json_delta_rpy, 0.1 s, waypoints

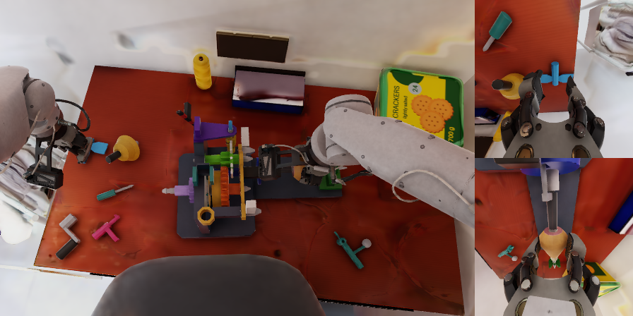R 441 -174 92, 9 13 -99, 100 1 9, 52. L 502 365 60, 0 0 -100, 22 98 0, 42. Camera 167 -24 852, 37 0 -93, 0 -100 0

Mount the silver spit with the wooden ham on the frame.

{"right": {"position": {"x": -1.2, "y": 4.9, "z": -0.9}, "rotation": {"roll": 0.4, "pitch": 0.1, "yaw": -0.1}, "grip": 0.09}, "left": {"position": {"x": 0.3, "y": -0.4, "z": 0.8}, "rotation": {"roll": -0.1, "pitch": -0.1, "yaw": 0.1}, "grip": 0.36}}
